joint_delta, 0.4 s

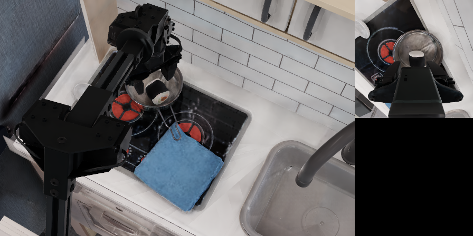R joints 14 31 -4 4 65 -49, 374 92 70, -1 0 -100, 87 -49 -1, 43. Camera 8 -168 879, 37 21 -91, 50 -86 0

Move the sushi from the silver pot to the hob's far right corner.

R496528519502447493500
